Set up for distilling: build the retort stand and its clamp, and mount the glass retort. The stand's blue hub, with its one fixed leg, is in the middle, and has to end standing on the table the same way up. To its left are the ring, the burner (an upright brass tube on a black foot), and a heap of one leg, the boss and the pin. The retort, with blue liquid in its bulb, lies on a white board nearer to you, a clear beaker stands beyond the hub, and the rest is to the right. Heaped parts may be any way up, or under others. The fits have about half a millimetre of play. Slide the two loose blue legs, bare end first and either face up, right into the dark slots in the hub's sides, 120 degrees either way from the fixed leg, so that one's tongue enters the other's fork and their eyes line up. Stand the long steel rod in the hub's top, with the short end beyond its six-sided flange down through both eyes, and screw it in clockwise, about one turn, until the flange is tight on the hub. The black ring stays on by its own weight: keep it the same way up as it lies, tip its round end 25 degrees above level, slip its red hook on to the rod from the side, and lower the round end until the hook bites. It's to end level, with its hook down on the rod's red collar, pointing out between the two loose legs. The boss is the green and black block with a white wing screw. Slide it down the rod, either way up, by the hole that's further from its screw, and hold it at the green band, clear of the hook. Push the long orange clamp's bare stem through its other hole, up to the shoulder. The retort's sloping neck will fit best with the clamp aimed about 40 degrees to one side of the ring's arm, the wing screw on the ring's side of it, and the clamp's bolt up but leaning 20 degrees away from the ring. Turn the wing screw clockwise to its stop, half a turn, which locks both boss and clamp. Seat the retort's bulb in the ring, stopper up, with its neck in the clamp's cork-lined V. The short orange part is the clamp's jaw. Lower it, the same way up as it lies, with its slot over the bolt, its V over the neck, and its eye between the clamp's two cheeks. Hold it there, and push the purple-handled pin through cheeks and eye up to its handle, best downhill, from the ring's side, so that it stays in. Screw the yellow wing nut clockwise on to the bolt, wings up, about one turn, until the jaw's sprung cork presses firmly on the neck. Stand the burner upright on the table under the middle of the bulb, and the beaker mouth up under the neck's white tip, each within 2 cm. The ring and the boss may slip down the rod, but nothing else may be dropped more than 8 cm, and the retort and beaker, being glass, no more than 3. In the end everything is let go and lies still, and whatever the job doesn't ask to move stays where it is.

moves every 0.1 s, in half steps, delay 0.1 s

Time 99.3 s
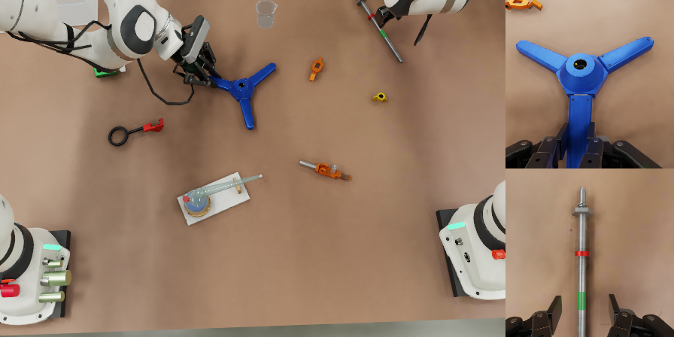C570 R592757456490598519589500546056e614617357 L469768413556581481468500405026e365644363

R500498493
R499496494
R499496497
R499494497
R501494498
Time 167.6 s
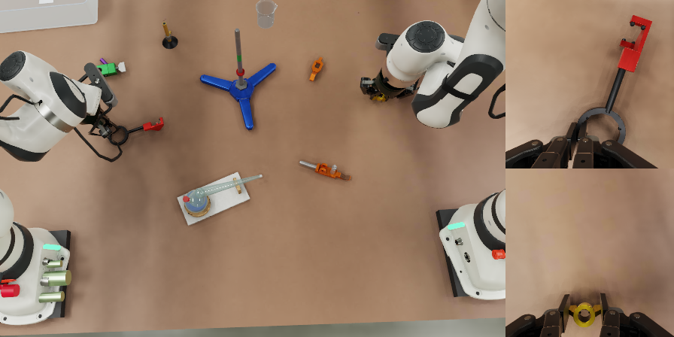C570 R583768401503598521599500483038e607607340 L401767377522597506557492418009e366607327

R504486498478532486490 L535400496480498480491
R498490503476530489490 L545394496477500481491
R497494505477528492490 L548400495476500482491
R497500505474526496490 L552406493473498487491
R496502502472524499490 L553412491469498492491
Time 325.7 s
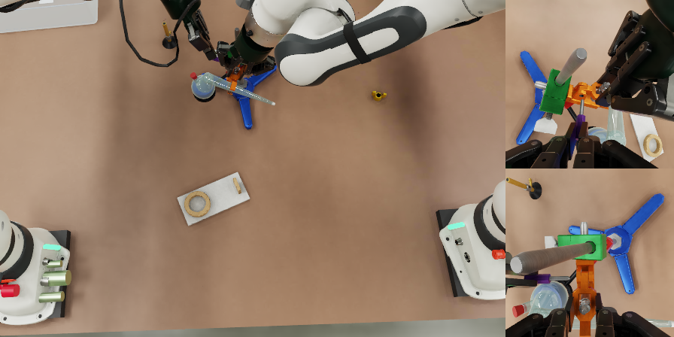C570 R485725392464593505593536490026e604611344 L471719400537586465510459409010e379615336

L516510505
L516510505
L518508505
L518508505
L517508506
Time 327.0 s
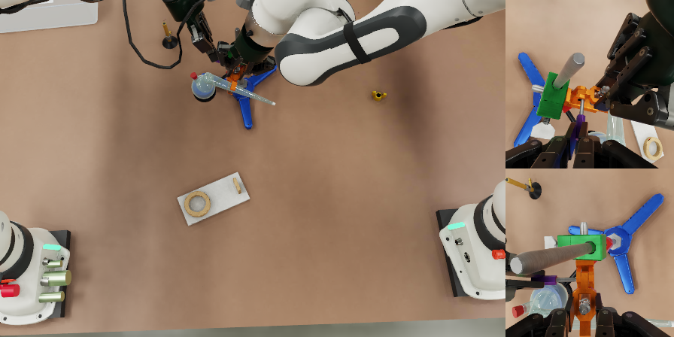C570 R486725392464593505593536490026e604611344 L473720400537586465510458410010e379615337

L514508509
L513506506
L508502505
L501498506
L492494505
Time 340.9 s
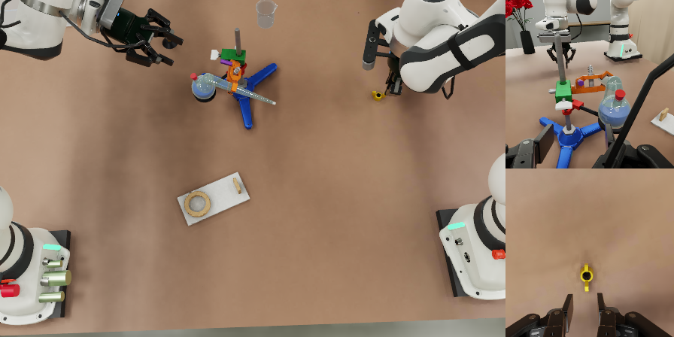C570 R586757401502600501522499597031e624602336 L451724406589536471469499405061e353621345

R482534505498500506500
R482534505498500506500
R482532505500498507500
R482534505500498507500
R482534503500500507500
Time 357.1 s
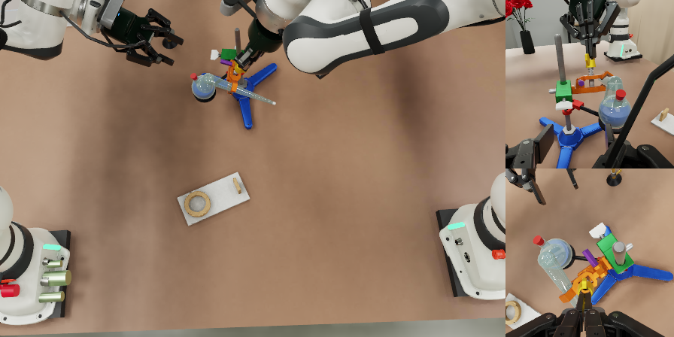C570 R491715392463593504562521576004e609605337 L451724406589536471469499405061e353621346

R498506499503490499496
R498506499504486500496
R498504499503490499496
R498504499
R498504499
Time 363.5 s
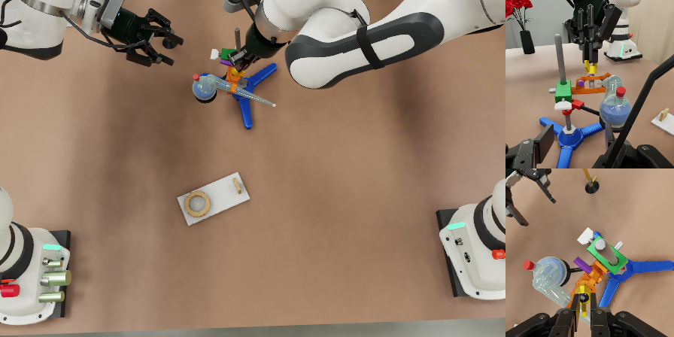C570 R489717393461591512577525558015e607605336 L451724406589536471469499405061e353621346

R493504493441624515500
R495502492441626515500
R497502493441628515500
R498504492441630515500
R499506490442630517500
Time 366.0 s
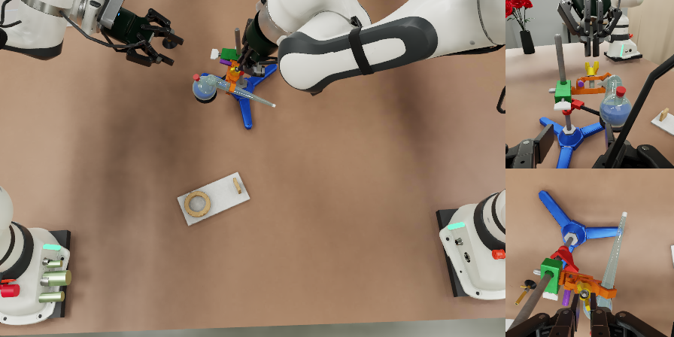C570 R490714390462592511515517403015e605603326 L451724406589536471469499405061e353621346

R498502503555364485500e497502508
R494500501556362486500
R493500500556362486500
R492498502556362486500
R491498506557362484500
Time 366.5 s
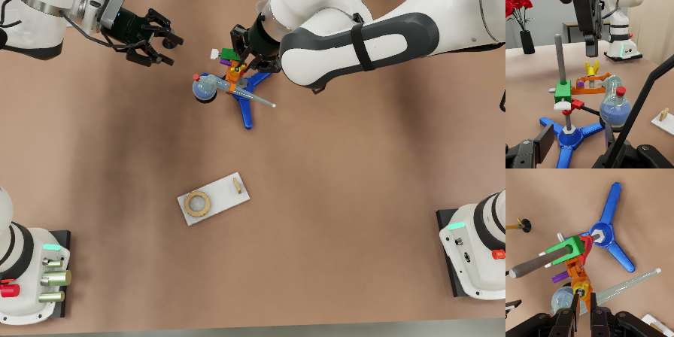C570 R491715390461592510581539457015e605603327 L451724406589536471469499405061e353621346

R492498509557362484500
R491498511557362484500
R490500512557360484500
R487502513557360484500
R484504514557360484500
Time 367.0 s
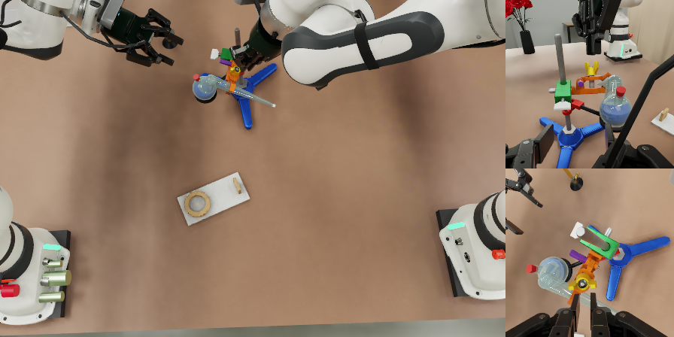C570 R492714390461592510586532539015e606603327 L451724406589536471469499405061e353621346

R483506515557360484500
R483506515556360486500
R483504515556360486500
R482502517541400491500
R481500519524440496500
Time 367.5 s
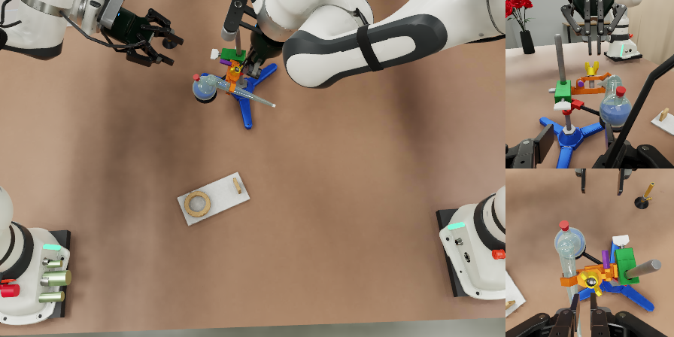C570 R492714390463592510518497598015e607603330 L451724406589536471469499405061e353621346

R479500518512470500500
R479498518506484502500
R479498518503490502500
R479498518503492502500
R483500515503494502500
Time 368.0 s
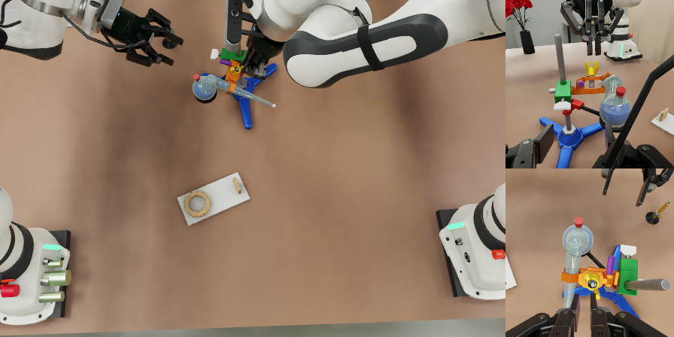C570 R491714390463592509501490600015e607603330 L451724406589536471469499405061e353621346

R486502510
R492502505
R496500500
hold
hold
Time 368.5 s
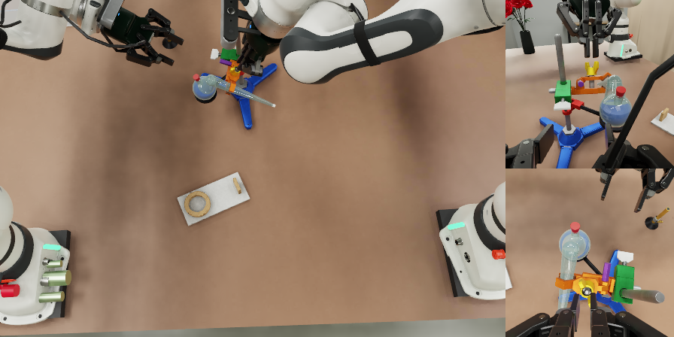C570 R489714392462592509498489599015e606605334 L451724406589536471469499405061e353621346

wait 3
R504498500
R504500500
R506500499
R506500499
R506500499509480496500
R506500499518458495500
R506500499526440493500
R504500498529430492500
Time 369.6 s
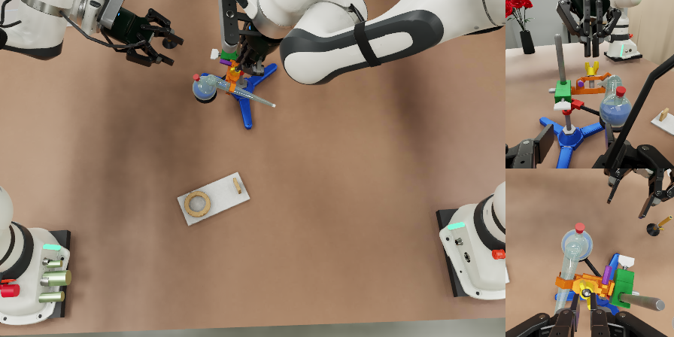C570 R488714392462592510490486599015e606605334 L451724406589536471469499405061e353621346

R501506498520448494500
R497510501512470496500
R492514502507486497500
R489518502501492498500
R487520501
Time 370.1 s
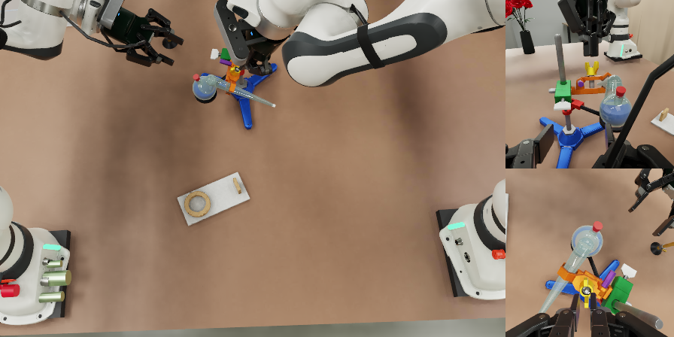C570 R489713393463592511463474589015e607605334 L451724406589536471469499405061e353621346

R485520502
R482518503
R482516503
R481514504
R481514504
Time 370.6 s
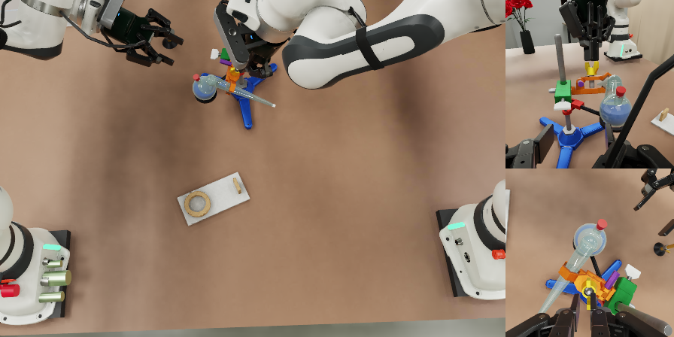C570 R489716392463592510461475588015e607605335 L451724406589536471469499405061e353621346

R481512504484536506500
R482510505470574510500
R481508504458600514500
R480504502453614515500
R482502498449618517500
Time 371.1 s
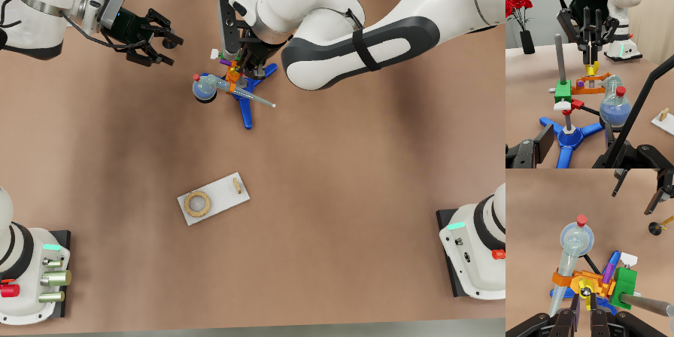C570 R489718393463592511493485599015e605606336 L451724406589536471469499405061e353621346

R485500498447622516500
R488498497447622516500
R489496498447622516500
R490496496447624516500
R492494495447624516500
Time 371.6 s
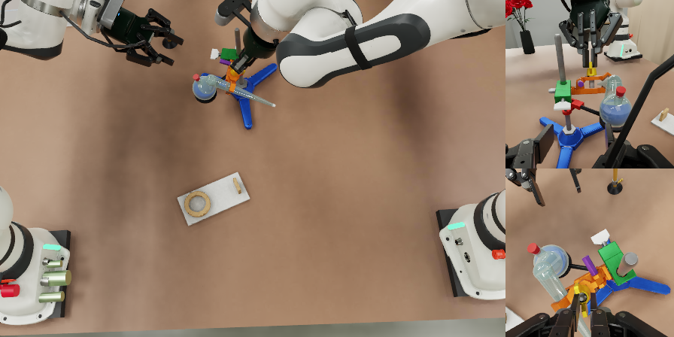C570 R488719394463592511558514581015e603606335 L451724406589536471469499405061e353621346

R497486493462588511500
R504478490477552507500
R509472489488526504500
R515468488493514500500
R515478484494508498500
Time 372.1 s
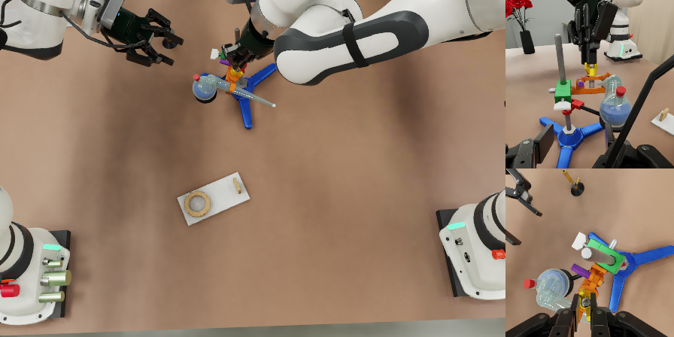C570 R488716394461591512587532538015e603605332 L451724406589536471469499405061e353621346

R515488484492506497500
R513498483492504497500
R512502484492504497500
R512504484492504497500
R511502483492504497500
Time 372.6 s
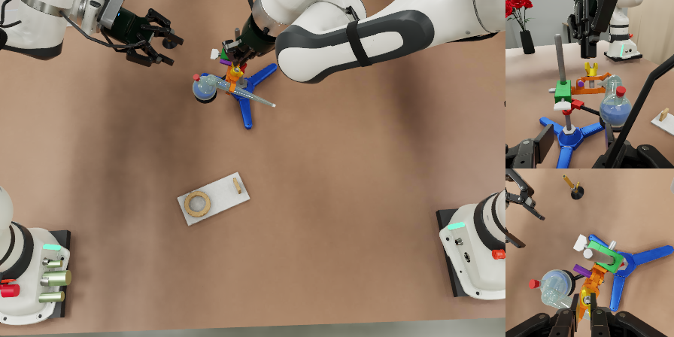C570 R488714394461591512587532537015e604604331 L451724406589536471469499405061e353621346

R509500486511462493500
R506498490531420489500
R502498494545388486500
R501500498550374484500
R502502504555368485500
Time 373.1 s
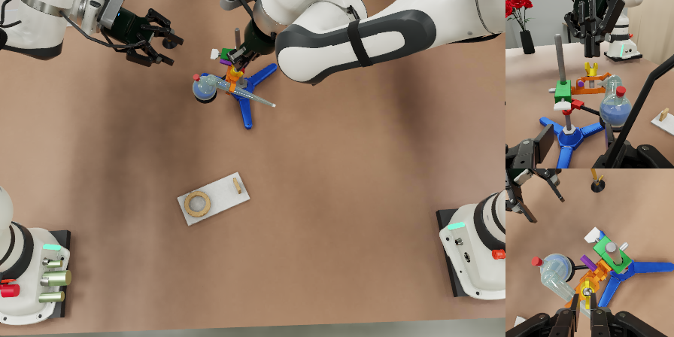C570 R489714392462592510570522569015e604604330 L451724406589536471469499405061e353621346

R500502507556364483500
R499502509557362484500
R496504510557362484500
R494506510557362484500
R492508509556362486500
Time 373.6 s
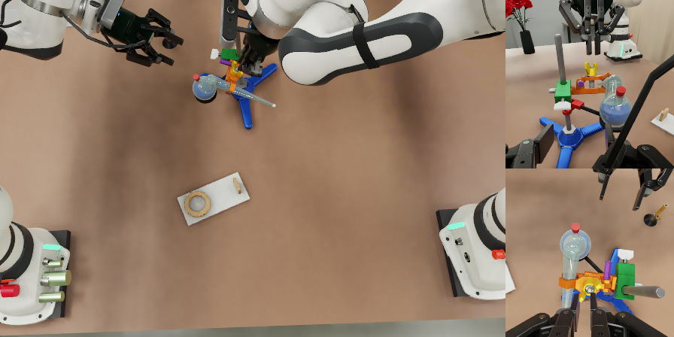C570 R489713391463592510493487599015e606604331 L451724406589536471469499405061e353621346

R489508510556360486500
R488506511555360488500
R485504512555360488500e504508524
R484504514556360490500e506508525
R483502513556360490500
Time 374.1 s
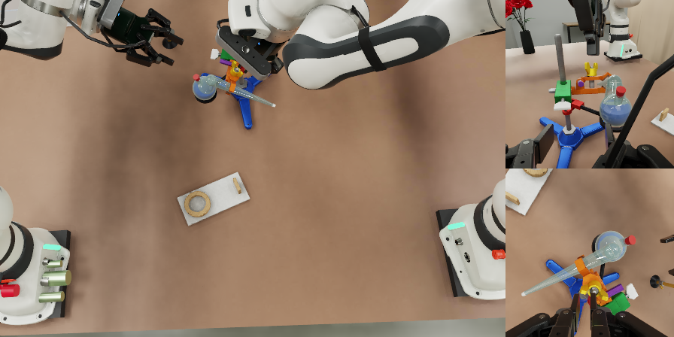C570 R490714390465593509420465549015e608604333 L451724406589536471469499405061e353621346

R481500512556360490500
R481500512556362493500
R478500512555362492500
R478498512539402499500
R476496511522442502500
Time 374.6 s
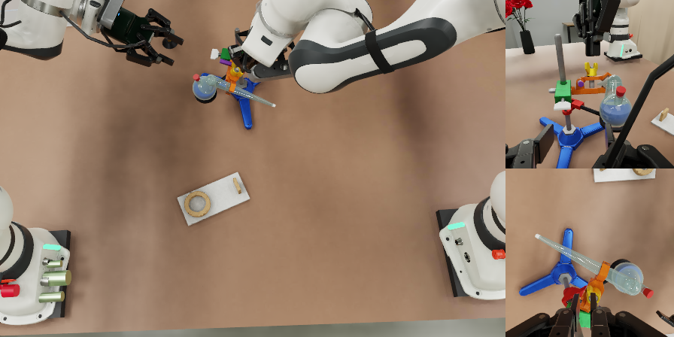C570 R491714390467594510412473460015e609604334 L451724406589536471469499405061e353621346

R476494511510470506500
R475494510506484509500
R475492510504490509500
R476494511504494509500
R480496509502496508500
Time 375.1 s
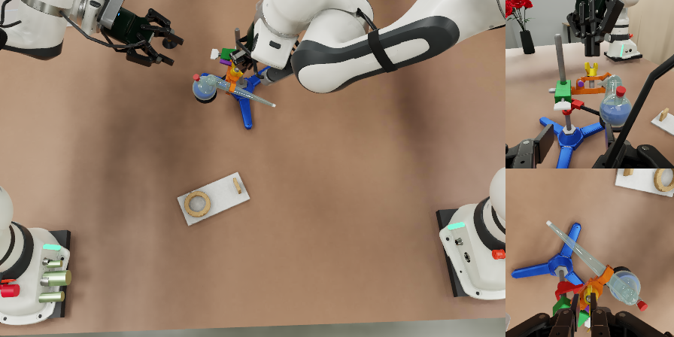C570 R491714390466593510420477444015e610604336 L451724406589536471469499405061e353621346

R486498508
R490498505
R493496503
R496496502
R497496501
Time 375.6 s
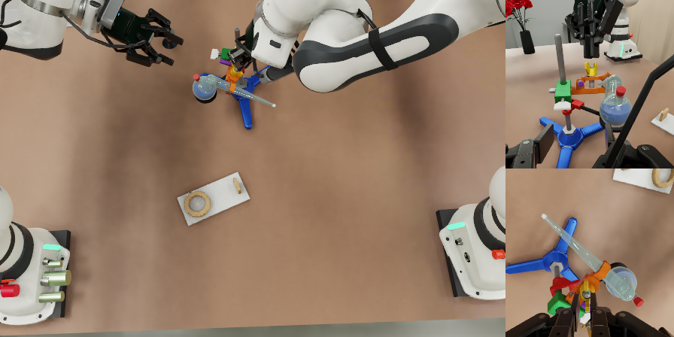C570 R488714391462592510422475442015e611605338 L451724406589536471469499405061e353621346

hold
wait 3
R500504500
R497508501
R497514501
R494518501
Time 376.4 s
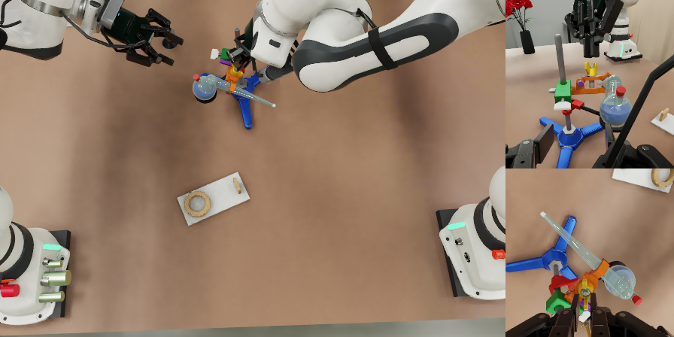C570 R488714391462592511423475442015e611606339 L451724406589536471469499405061e353621346

R493516503
R492514502
R492512502
R492512502
R491510504
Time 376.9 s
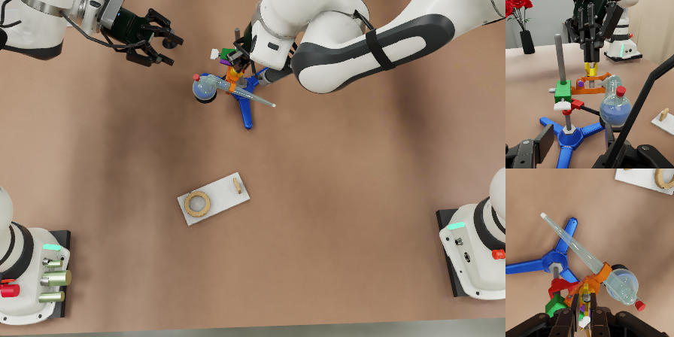C570 R488717391463592510423475441015e610607340 L451724406589536471469499405061e353621346

R491510504
R492508505482546505500e488506504
R493506503465590511500e483502494
R493504503453622515500
R493502500445636515500
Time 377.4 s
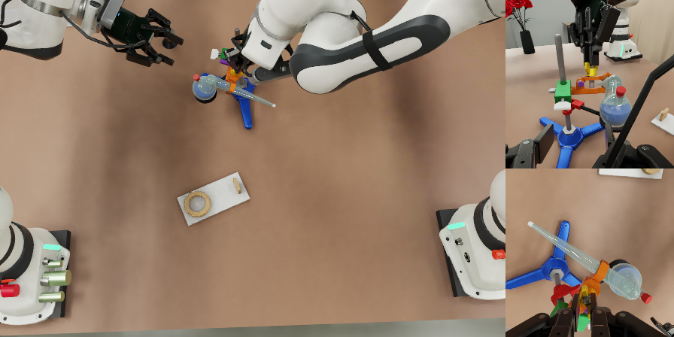C570 R487718392463592510412469464015e608607341 L451724406589536471469499405061e353621346

R494498498442644517500
R497494498442646517500
R503494499442648517500
R506494499440648516500
R508494498448628514500
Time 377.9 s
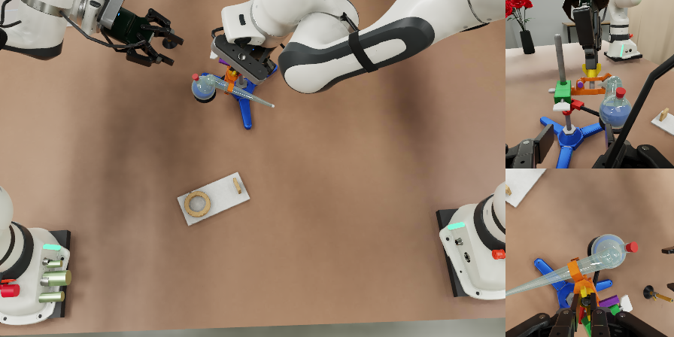C570 R485719393462592510426463556015e604608339 L451724406589536471469499405061e353621346

R508496498456608510500
R510496499461594509500
R510496499464586508500
R510496499464582508500
R510496499465582506500
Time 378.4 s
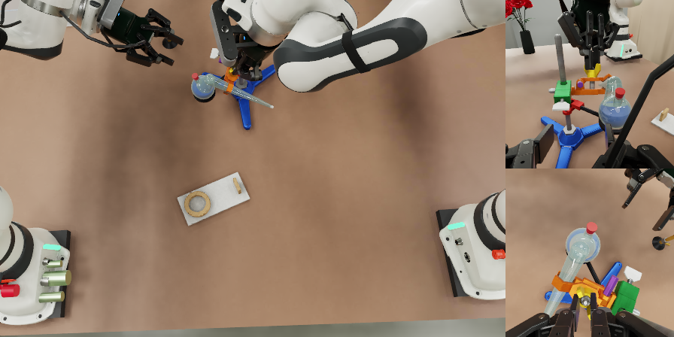C570 R485719393461592510479480596016e602607336 L451724406589536471469499405061e353621346

R510496499465580506500
R510496499465580506500
R511498498465580506500
R511498498465582506500
R511498498473560504500
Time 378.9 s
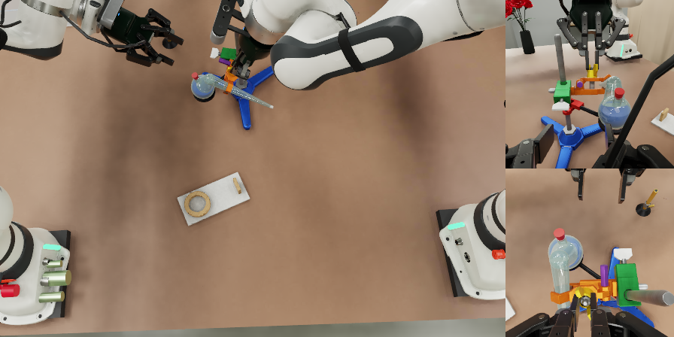C570 R485719393461592511527500596016e601607335 L451724406589536471469499405061e353621346

R511498498483538504500
R514498497499494497500
R514498497513462494500
R514498497513462494509
R513498499508476495509
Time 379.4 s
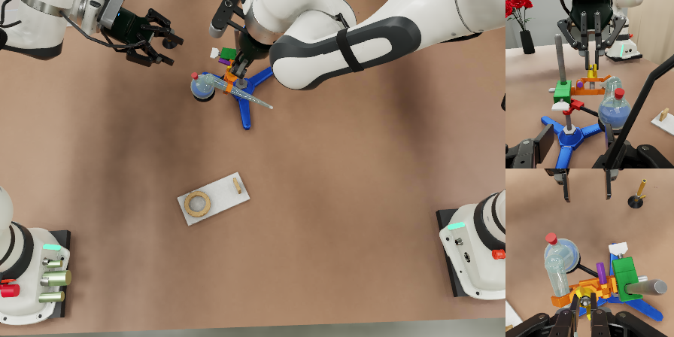C570 R485719393461592511533503594017e601607334 L451724406589536471469499405061e353621346

R513498499504490498506
R511498498
R511498498
R511498498
R511498498
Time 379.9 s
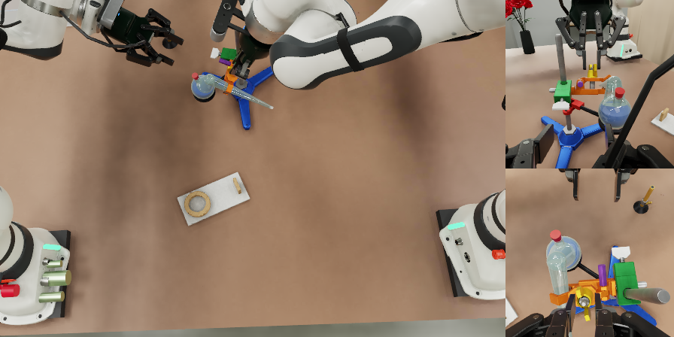C570 R485719394461592510526500597025e601607334 L451724406589536471469499405061e353621346

R509498496
R508498495
R508496495
R505496496
R505494496
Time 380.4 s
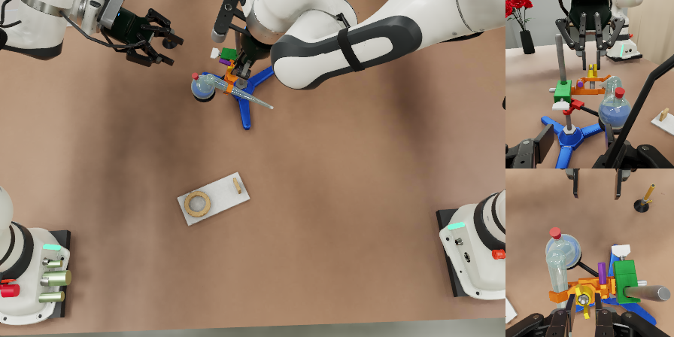C570 R486720394462592510525500597025e601607334 L451724406589536471469499405061e353621346

R504494498
R503496499
hold
hold
hold
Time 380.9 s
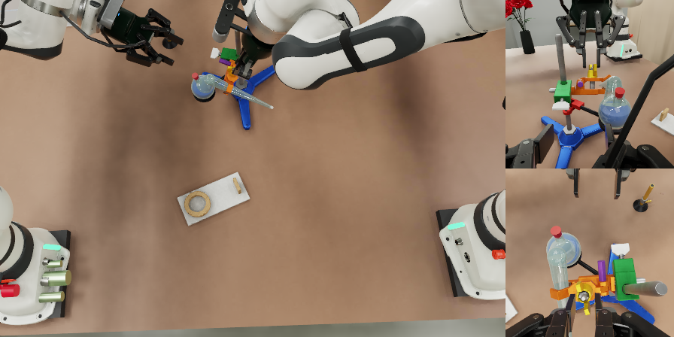C570 R487719393462592511525499597025e602606333 L451724406589536471469499405061e353621346

hold
hold
R507482497 L492502516502500504500
R513464494 L483504534505502508500
R527448506500500500540 L470506559506504513500
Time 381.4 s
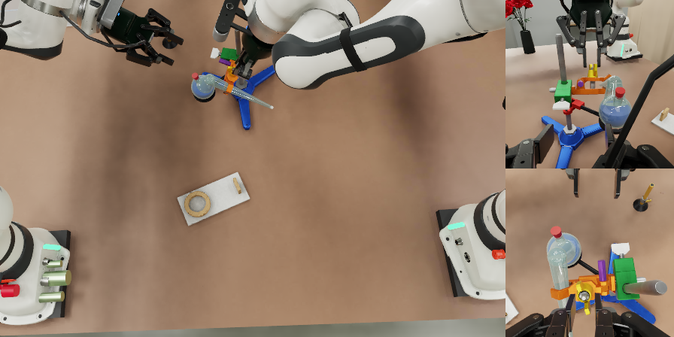C570 R487718393462592510526500597025e602606333 L451724407588537471470499405061e353621346

R540438519502500501540 L457510579505506518500
R541446521503502502540 L461512577504506517500
R540478542505502503540 L465520582504506517500
R536508556504504505540 L467532581504510517500
R532532573503504507532 L467540586503510518500
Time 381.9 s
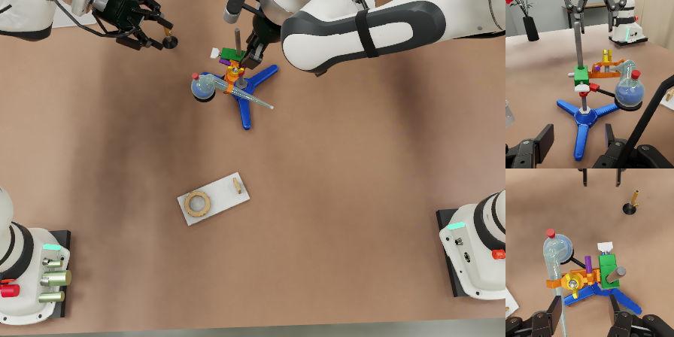C570 R493710397461591511527500596061e606603329 L443724418584547474469502405061e353622347

R524544586505506508522 L465550589503510518495
R515552592504506509513 L466558587503510518495
R508558592504506509500 L465566585500512519500
R502558594504504512500 L467574581500512519500
R497556598504504512500 L467578578500512519500
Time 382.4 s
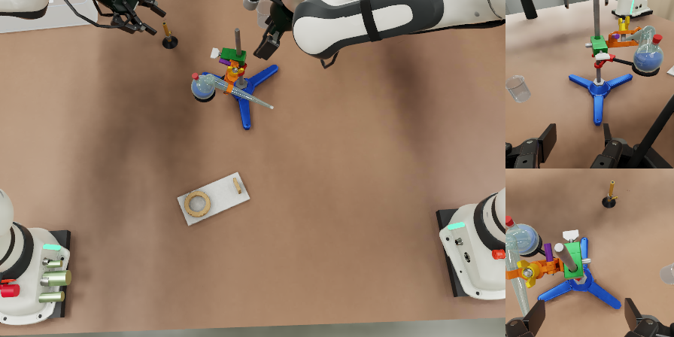C570 R501715409459590514531499595089e607604333 L437729431577558474466503406056e354628352

R493554600504504512500 L468582577501510517500
R493554604504506512500 L469580568499510516500
R493554604504506512500 L471576560498510515500
R493556604504506512500 L473572554498510515500
R495558606504506512500 L477564547498510515500
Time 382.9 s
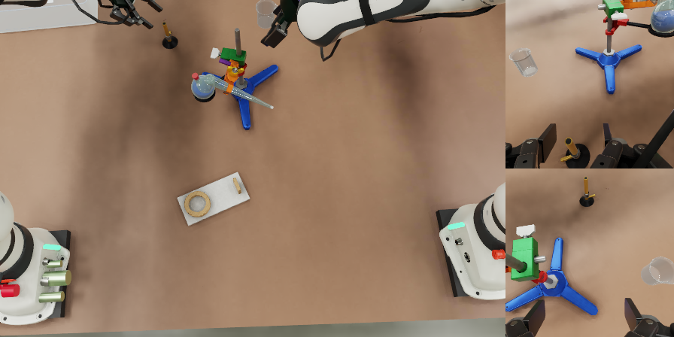C570 R506725426456588517535499594089e606610345 L430740445570567475463504407056e356639360

R493558607504506512500 L480558539496508514500
R493558607506506513500 L481552533497508512500
R493558607506506513500 L486544522496506510500
R495560606506506513500 L487536513495506508500
R492558602504506512500 L490530505493506507500
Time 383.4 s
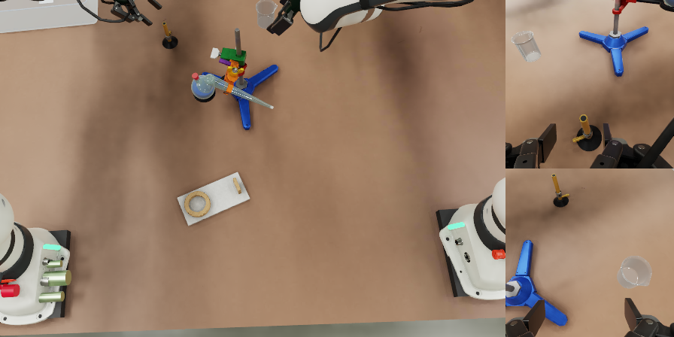C570 R509733440453586520538499592089e607617355 L428745451566570475461504408056e358646364

R487544580505504510500 L490528501493506507500
R485540571504502509500 L489526498493506507500
R484534563504502509500 L490526496494506506500
R485532561504502509500 L493522500497504505500
R485530557505502508500 L497514505
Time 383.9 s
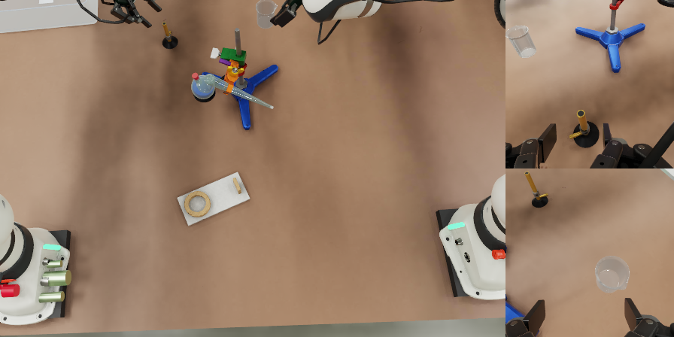C570 R512740453450584522541500591089e607626364 L427748451564571472459501409056e359649365

R486528548505502508500 L497504508
R485526542505502508500 L498496506
R485524538505502508500 L498494503
R486522536504502505500 L498494499
R488522537504502505500 L499498497
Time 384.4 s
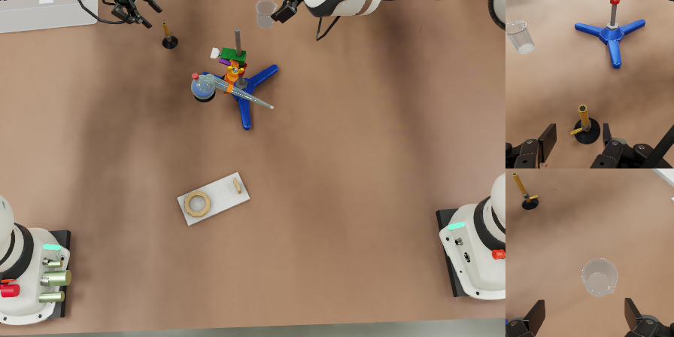C570 R513743458449583523542500591089e608630367 L427749452563572472459500409056e360651366

R488522537504502505500 L499498494
R490524534504502505500 L499498494
R491522530504502505500 L499498494
R488520526 L499498494
R486516522 L499498494
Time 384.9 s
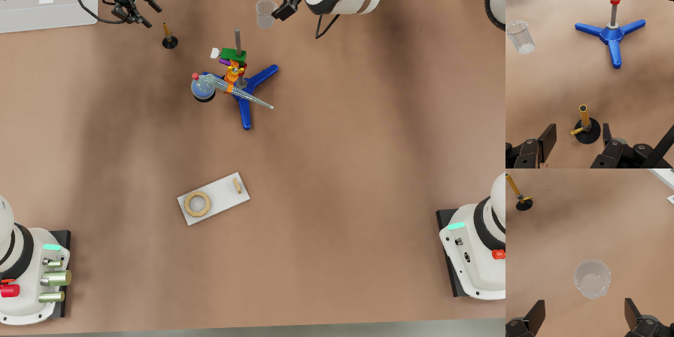C570 R513744461448582524543501590089e608632369 L427749452563572472459501409056e360651366

R485514519 L499498494
R487512517 L499498494
R487514517 L498498496
R489514514
R491512511
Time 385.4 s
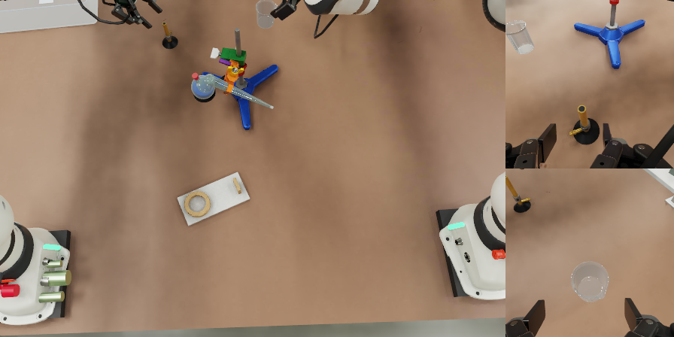C570 R512745462447581525543500590089e608633370 L427749452563572471458500409056e360651366

R495506508
R498500503
R497496501
R499496497
R500496496
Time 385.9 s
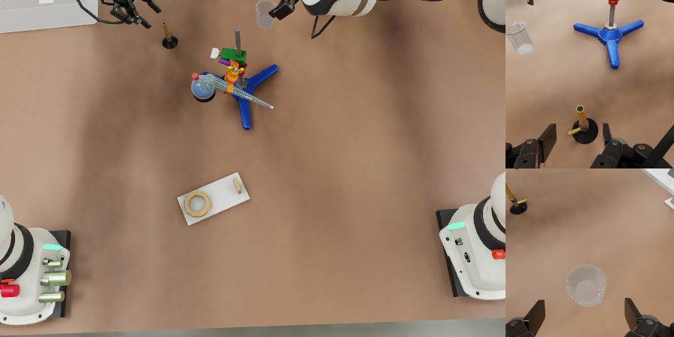C570 R511747464446580526543500590089e608636371 L427749452563572471459500409056e359650366

R503498495 L503502502
R503498495 L503502502
R505498496 L503502502
R505498496 L502500504
R505498496 L502500504
R505498496 L502500504
R505498496 L503500502
R505498496 L503500502
R505498496
R505500496
R505500496
R505502496
